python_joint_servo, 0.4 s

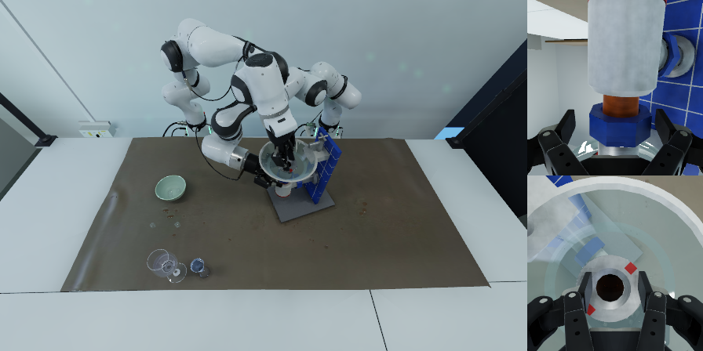R joints 32 21 6 -74 6 115 -27, 577 74 309, 17 31 -93, 90 -44 1, 50. L joints -59 50 0 -59 70 63 60, 575 73 223, 36 92 -13, -93 36 -3, 88. Camera 1044 -33 878, -59 3 -81, 2 100 2
right.servo_j([0.553, 0.371, 0.105, -1.288, 0.100, 2.007, -0.465])
right.gripper.move(0.050)
left.servo_j([-1.027, 0.881, 0.000, -1.029, 1.226, 1.100, 1.051])
left.gripper.move(0.088)

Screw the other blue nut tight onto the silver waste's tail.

right.servo_j([0.550, 0.359, 0.105, -1.369, 0.107, 2.050, -0.471])
left.servo_j([-1.002, 0.494, -0.042, -1.640, 1.351, 1.457, 0.954])
left.gripper.move(0.087)
